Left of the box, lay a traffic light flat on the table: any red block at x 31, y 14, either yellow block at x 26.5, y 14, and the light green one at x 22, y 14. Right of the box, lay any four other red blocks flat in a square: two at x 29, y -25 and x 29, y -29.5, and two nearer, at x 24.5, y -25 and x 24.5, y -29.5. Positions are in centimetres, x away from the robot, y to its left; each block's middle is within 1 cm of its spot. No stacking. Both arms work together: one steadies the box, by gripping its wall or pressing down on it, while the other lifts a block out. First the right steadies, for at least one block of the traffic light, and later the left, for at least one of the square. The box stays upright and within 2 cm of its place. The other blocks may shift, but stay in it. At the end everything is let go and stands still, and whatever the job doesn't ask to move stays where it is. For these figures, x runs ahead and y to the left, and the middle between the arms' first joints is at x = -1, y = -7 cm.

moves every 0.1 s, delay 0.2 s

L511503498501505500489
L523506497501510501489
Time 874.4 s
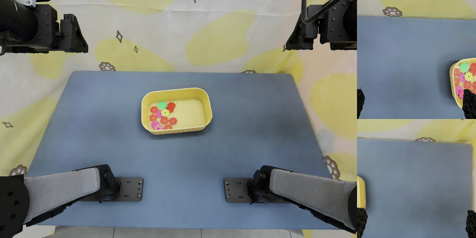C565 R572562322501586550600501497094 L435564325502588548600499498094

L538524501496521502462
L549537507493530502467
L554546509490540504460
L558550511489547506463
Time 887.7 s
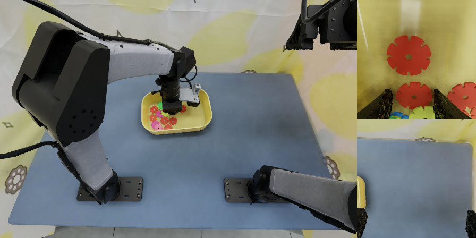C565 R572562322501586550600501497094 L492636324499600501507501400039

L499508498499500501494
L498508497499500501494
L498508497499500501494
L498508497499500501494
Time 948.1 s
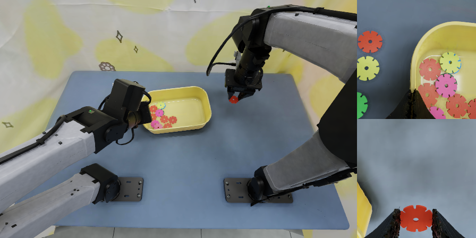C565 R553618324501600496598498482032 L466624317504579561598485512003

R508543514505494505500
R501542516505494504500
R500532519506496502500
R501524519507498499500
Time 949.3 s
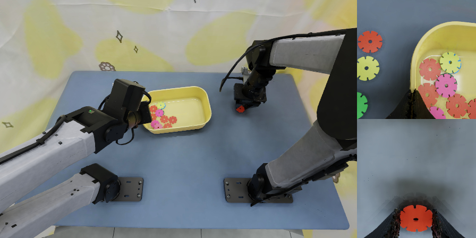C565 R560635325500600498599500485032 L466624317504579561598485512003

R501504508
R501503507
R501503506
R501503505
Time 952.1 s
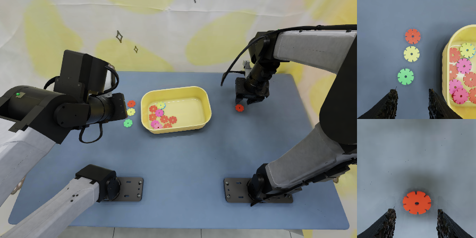C565 R560625329500600502599501483041 L449606308496589544599498512032

R434470475496527500500 L496485506500510501500
R430487476494532500500 L501488509503506500500
R432493480496537499500 L503490509505504499500
R432493484498540499500 L502489510505501499500
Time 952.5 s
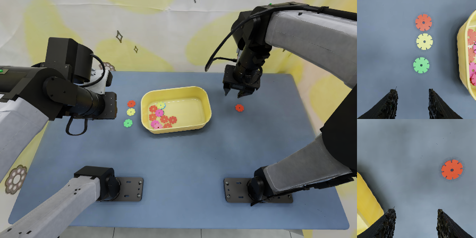C565 R539614323500600500595500468041 L447606307498593537600502500032

R430493488500541499500 L502489510505500499500
R429493488500541499500 L502489510505500499500
R432495489500538499500 L502489510505500498500
R436498489500535499500 L501489510505499498500
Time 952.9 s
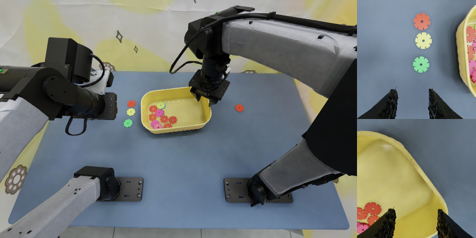C565 R515614317500600499581499441041 L447606307498593537600503499032

R452515492500529499500 L502489510505499498500
R466530495500524499500 L501489510505499499500
R482536501500518500500 L501489510505499499500
R490537505501512501500 L501489510505499499500
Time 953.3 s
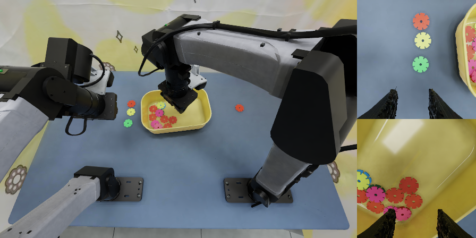C565 R497618313502600498564497423041 L447606307498593537600503498032

R495530506502507501500 L501489510505499499500
R494523507502504502500 L501489510505499499500
R494514507502502502500 L501489510505499499500
R495509506 L501490509505499499500
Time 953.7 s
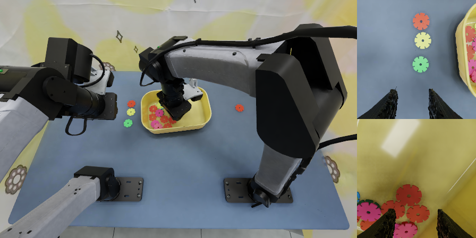C565 R496627313502600498557497418041 L447606307498593537600503498032

R496506504 L501493507504499499500
R498505503 L501496505503499499500
R499505502 L501496505503499499500
R499505501 L501497505503499499500
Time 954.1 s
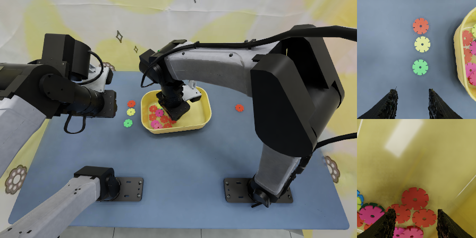C565 R495628314501600499556499417041 L447604308498592538600502498032

R499505501 L501497505503499499500
R499505501 L501497505503499499500
R499505501 L500497505
R499505501 L500497504
R500505501 L501497504
R500503501 L501497504
L501497504
L501497504
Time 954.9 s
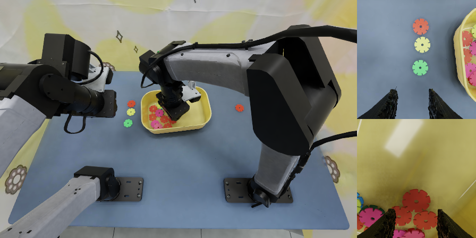C565 R495629314501600499556498417041 L447604308498592539600502498032

L500497504
L500497504
L501497503
L500498502
L500498502
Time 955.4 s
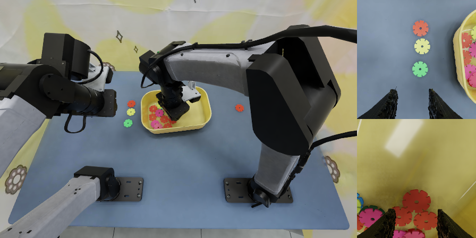C565 R494629314501600499556499417041 L447604309499592540600502498032

R500505500500501500509 L500498502
R500510499500501500509 L500498502
R500512499500500500505 L500498502
R499510500 L501498502
R498506501 L500498501
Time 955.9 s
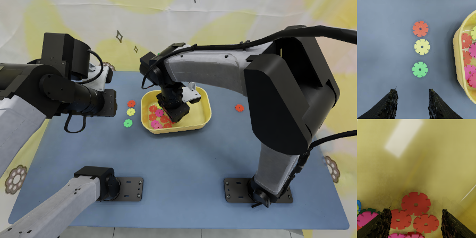C565 R495632313502600498555498417049 L447604309499592540600502498032

R497504501
R498502501
hold
hold
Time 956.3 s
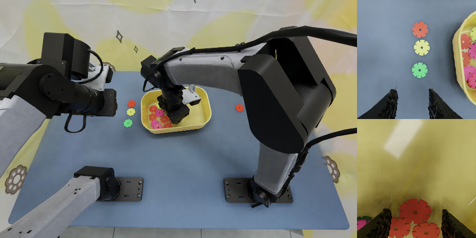C565 R495633314501600499555498417049 L447604309499592540600502498032

hold
hold
hold
hold
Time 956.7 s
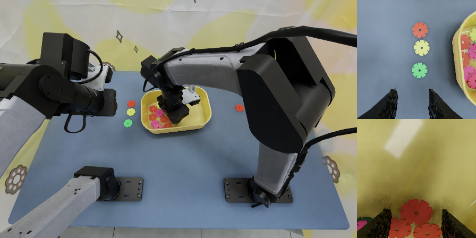C565 R495634314501600499555499417049 L447603309499591541600502499032

hold
R499504499
R499507499
R499509499
R499510499
R498509500
R498508500
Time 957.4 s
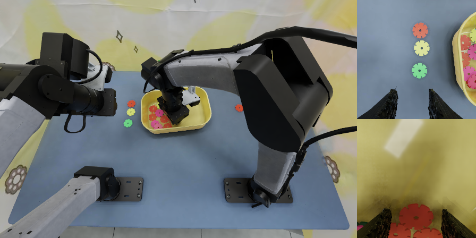C565 R495636314501600499555498417049 L447603309499591541600502499032

R498508500500500500495
R499509499500500500495
R499509499500500500494
R500509498500500500494
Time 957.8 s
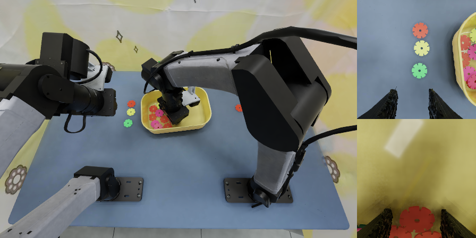C565 R494636314501600500555499417045 L447603309499591541600502499032

R500508498499500500494
R501508497499500499494
R501509497499500499494
R501509497499500499494
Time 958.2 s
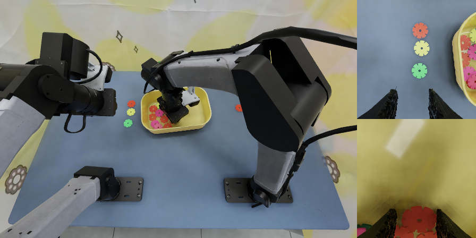C565 R494636314500600500556500417038 L447603309499591541600502499032

R500508498499500499494
R500508498499500499494
R499493499500500501494
R498478500502500502495
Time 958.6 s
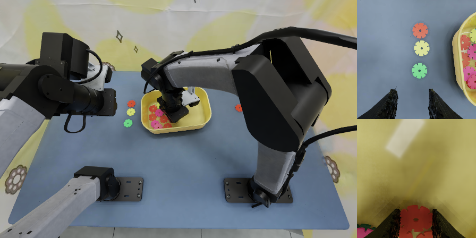C565 R494636314500600500556500417032 L447603309499591541600502499032

R499469500502500502495
R499460499502500502507
R501446501
R504434503502502503500
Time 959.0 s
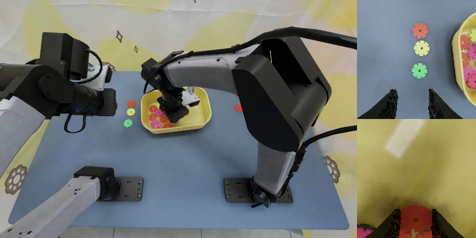C565 R494635314501600499556499417031 L447603309499591541600502499032

R506425501502502502500
R509422497
R511437494
R513454492
